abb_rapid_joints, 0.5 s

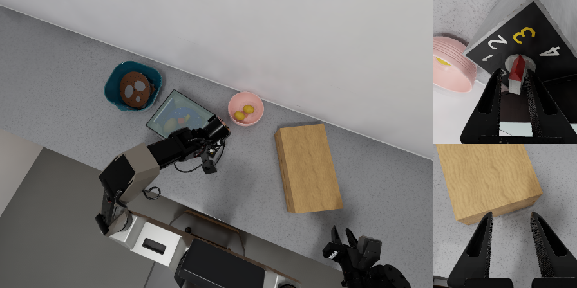R joints -13 59 -33 7 16 -14, 259 -342 215, 75 14 -64, 18 -98 0, 39. L joints -33 115 -91 37 11 114, 386 136 126, 36 -8 -93, -51 82 -27, 25. Camera 204 38 907, 22 9 -97, 38 -92 0
T_ROB_R: MoveAbsJ [-13.1,59.5,-33.3,6.9,16.5,-13.6], vmax, fine, tool0;
T_ROB_R: g_MoveTo 39.2;
T_ROB_L: MoveAbsJ [-33.0,115.4,-90.9,37.3,10.9,114.3], vmax, fine, tool0;
T_ROB_L: g_MoveTo 25.0;

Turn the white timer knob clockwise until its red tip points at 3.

T_ROB_R: g_MoveTo 40.5;
T_ROB_L: MoveAbsJ [-33.7,113.5,-93.8,42.5,11.5,113.8], vmax, fine, tool0;
T_ROB_L: g_MoveTo 24.4;
